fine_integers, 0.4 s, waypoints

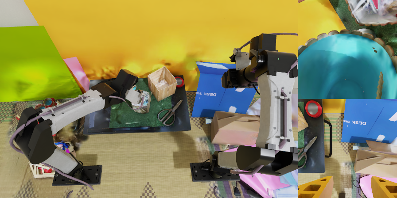R 268 -351 492, 47 -2 -88, 0 -100 2, 43. L 361 93 368, 76 -1 -65, -57 48 -67, 61. Camera -153 -20 1021, 56 0 -83, -2 -100 -1
26773,-35074,49186,30293,104,7520,4262,36131,9274,36787,-11950,20190,-5632,6104

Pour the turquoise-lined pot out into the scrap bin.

26767,-35069,49183,30302,118,7497,4330,34235,10878,34973,-14936,21135,-9137,5405
